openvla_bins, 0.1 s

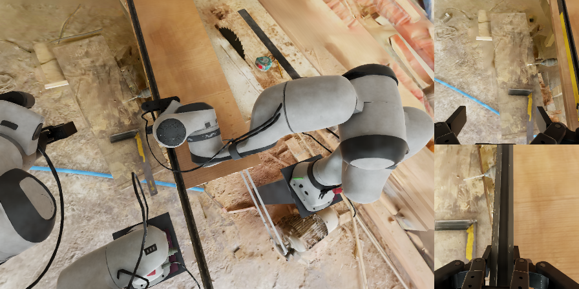R -207 -75 856, -28 -14 95, 94 -24 24, 30. L -415 -30 541, -28 -25 93, 93 -32 20, 88. Camera 969, 14 -28 -95

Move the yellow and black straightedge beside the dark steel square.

128 128 127 128 128 128 0 128 128 128 128 128 128 255
